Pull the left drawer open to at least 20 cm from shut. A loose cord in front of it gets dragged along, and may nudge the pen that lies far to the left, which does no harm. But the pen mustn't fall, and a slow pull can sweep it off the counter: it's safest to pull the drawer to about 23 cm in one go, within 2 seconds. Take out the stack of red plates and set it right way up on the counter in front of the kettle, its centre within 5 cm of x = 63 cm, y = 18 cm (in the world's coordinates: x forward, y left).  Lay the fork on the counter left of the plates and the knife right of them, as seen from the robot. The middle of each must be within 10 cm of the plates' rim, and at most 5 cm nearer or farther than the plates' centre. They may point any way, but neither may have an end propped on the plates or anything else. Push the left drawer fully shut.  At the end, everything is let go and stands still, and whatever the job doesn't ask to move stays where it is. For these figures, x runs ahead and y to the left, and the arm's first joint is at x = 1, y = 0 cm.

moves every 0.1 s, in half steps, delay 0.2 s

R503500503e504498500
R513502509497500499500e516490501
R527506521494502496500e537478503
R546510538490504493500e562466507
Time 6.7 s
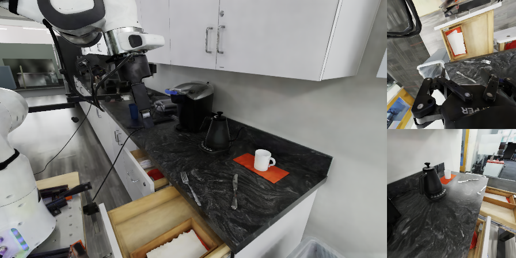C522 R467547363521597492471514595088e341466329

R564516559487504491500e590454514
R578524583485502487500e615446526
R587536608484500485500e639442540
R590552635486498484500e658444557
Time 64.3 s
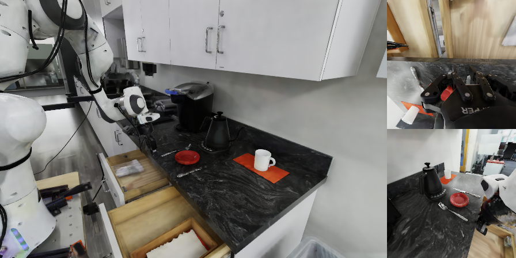C522 R441626464530595490453524585038e390477400

R343502499521494502500e468472473
R346500491520494504500e470474472
R349498483519494507500e471474471
R355496476518494510500e476474471
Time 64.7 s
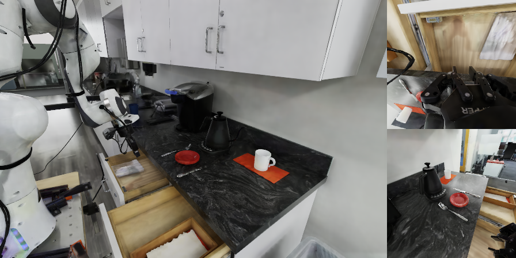C522 R414628467532595501449516584038e383475399

R363494470516494510500e478476471
R376494465514494511500e480476472
R388492461512496512500e483478473
R400492460510496513500e486480474
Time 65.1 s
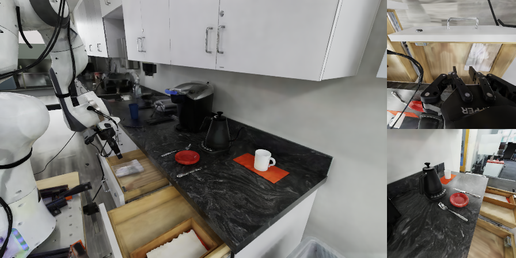C522 R393630465528595509445508583038e379474397

R416490461508496512500e489480476
R431488465507498510500e494482477
R449488471504498509500e497484479
R466486478503500507500e500484480
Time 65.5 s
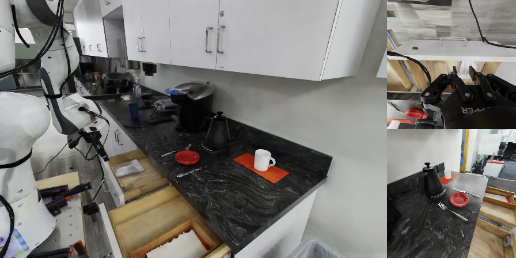C522 R380631460524596513443503582038e376473396

R482486484503500505500e503486483
R491486489
R496486491
R496486491
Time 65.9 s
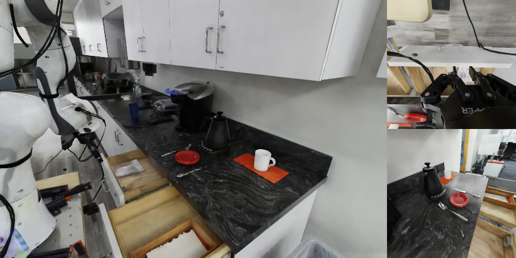C522 R377631459523596514442502582038e375472395

R496488491
R498488492
R501492493
R503494497
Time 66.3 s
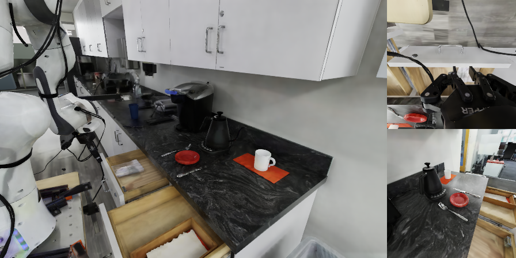C522 R376630458522597514442501582038e376471394

R504498498
hold
R503502501
R501504502
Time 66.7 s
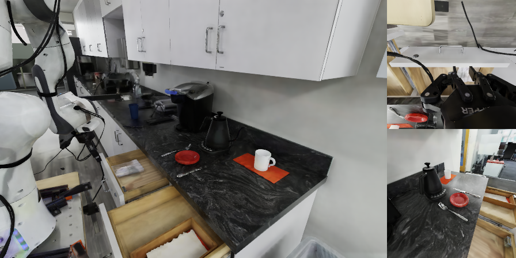C522 R376629458521597514442500582038e376471393

R501504502
R499504503
R499504503
R499504503
R499504503
R499504503
R499526503
R499550503
R500572504
R499586507
R497592512
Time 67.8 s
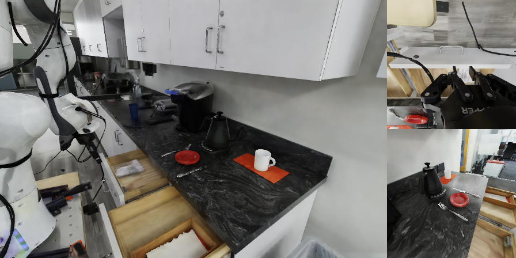C522 R377634456520597514442500582038e374474397

R496594515
R496592520
R496588520
R502572523
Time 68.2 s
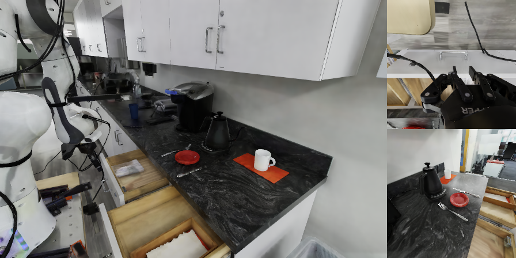C522 R376644455520597513442501582038e370482404

R507556525
R514536531
R519520533
R526510537
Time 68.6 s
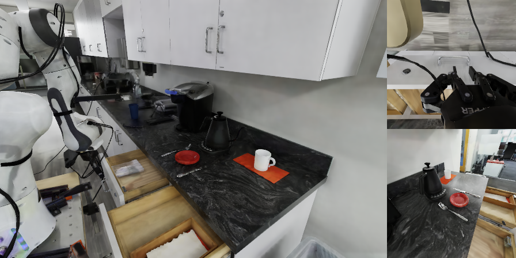C522 R377653456521597513443501582038e365490409

R530506537
R542504543505498496500
R553506548507498492500
R563506557509496487500
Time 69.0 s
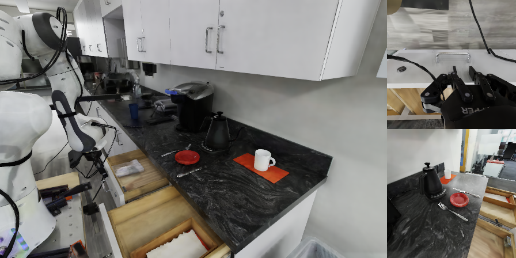C522 R382654460521597514443500582038e365493411

R572506561511498482500
R575506567514500478500
R576506569514500478500
R576506569516500477500
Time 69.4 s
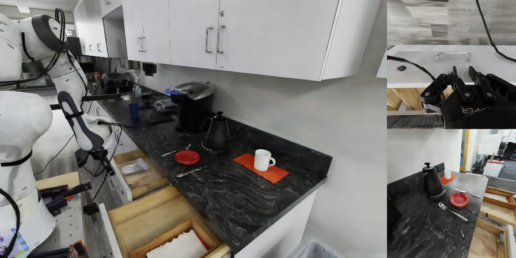C522 R391653466526595519443500582038e362497413

R575506571516500477500e412590510
R577506572515500475500
R577506577517498475500
R577506577517498475500e393642492
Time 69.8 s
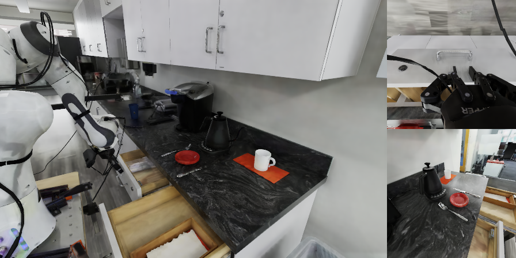C522 R400653472535591523444500583038e352506413

R577506577518496476500e408638492
R578508579519496474500e428626491
R578510579518494472500
R576504571513494476500
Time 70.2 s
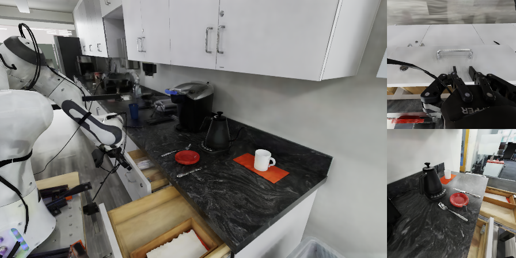C522 R410654479543586529445499583038e342520413

R573500568511494480500
R555500556507494486500
R551500554505494491500
R546500552504494494500
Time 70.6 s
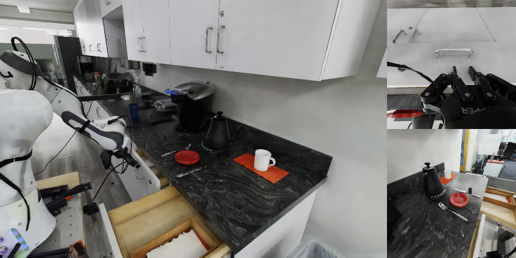C522 R418654485549581533444500583038e339528413

R542500549502494495500
R534500541503496497500e535502519
R529500539503496497500
R526502537
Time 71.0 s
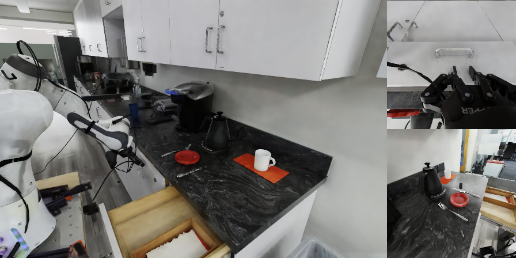C522 R423654488549580534444500583038e342530415

R522502534
R520502535
R520502535
R520502535
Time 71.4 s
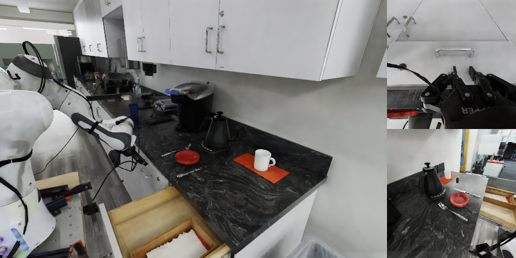C522 R426654490549580534443500582038e346530417

R519502531
R513502529
R509500524
R509498524502498495500
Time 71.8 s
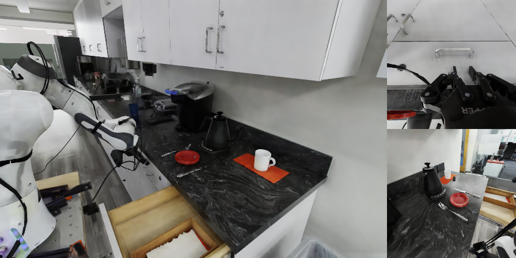C522 R428654491549580534443499582038e348530418

R509498524502498495500
R509498524502498495500
R511496524
R510494522
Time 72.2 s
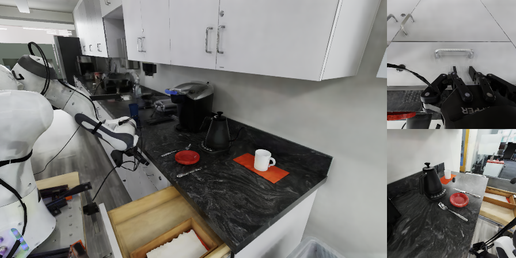C522 R427655492549580534443500582038e348530418

R512494521
R512494521
R512494521
R512492521
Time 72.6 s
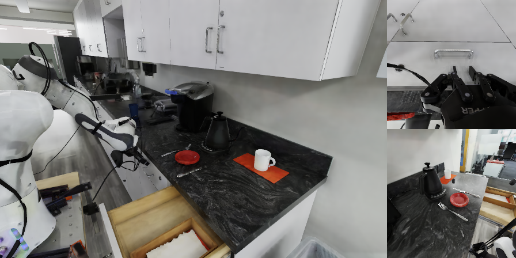C522 R427655492549580534442500582038e348530418

R514492520
R513492518
R513492518
R513492518
R491478504500500500500
R467464491495500504500
R444452475493500510500e526380490
R446454468492500510500
R439426453488500517540
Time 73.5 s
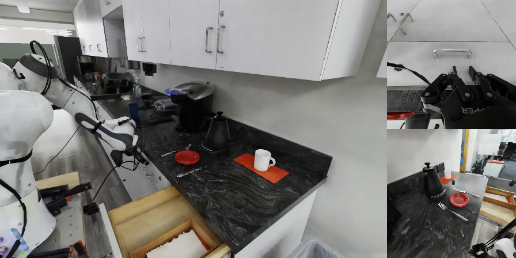C522 R426653493549580534442500582038e350525418

R451438455489500514540
R444410449485500520540e634300456
R441380448482498524538e668278425
R434352447479498527529e682270392
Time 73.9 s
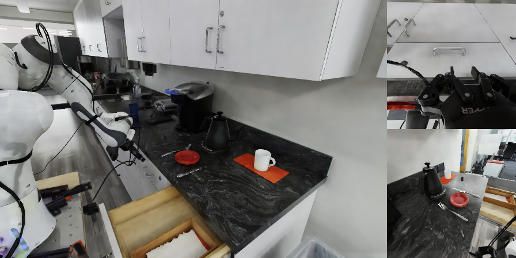C522 R421645491545584531443500582059e360507415

R444366455486496522520
R458402456490494516511
R463460449491496509500
R461504449490498507500
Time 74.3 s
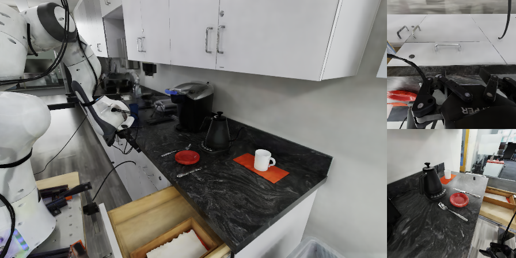C522 R417625490536589527443498582088e378484407

R466522459491500504500
R472522467493500503500
R481512478
R491504489
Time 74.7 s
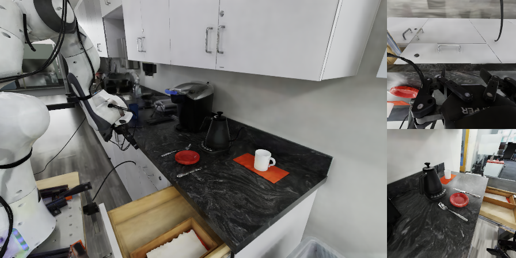C522 R414626486534591525442500582088e381480404

R497498497
R500496500
R503494501
R503494501
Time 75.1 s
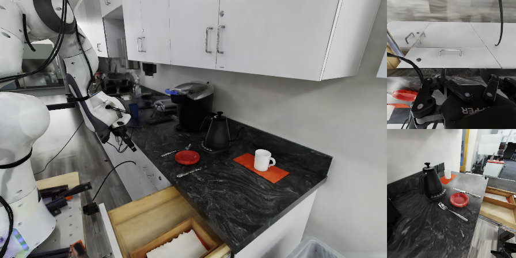C522 R412627484534591524442500582088e380480404

R504496500
R503496501
hold
hold
hold
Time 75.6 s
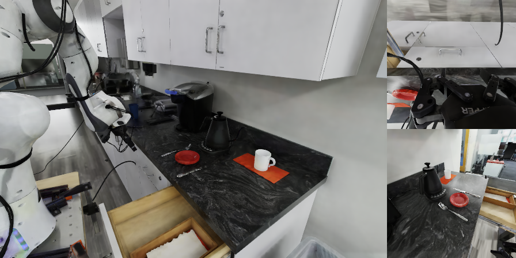C522 R413627484534591524442500582088e380480403

hold
hold
hold
hold
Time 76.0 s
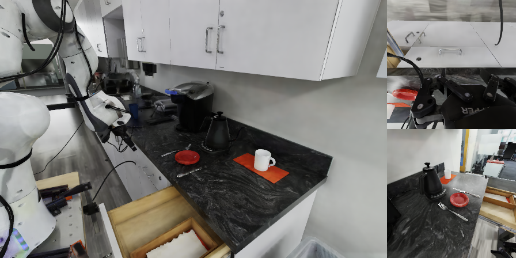C522 R413627484534591524442500582088e380480403

hold
hold
hold
hold
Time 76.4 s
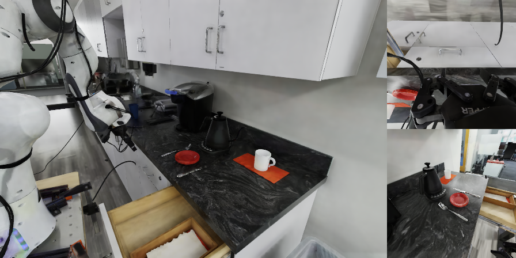C522 R413627484534591524442500582088e380480403

hold
hold
hold
hold
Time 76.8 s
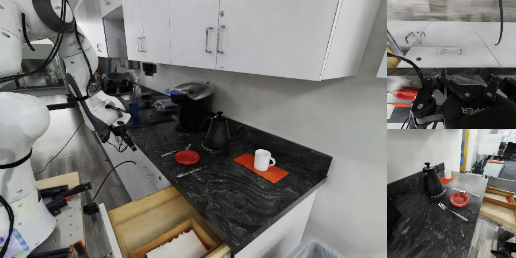C522 R413627484534591524442500582088e380480403

done
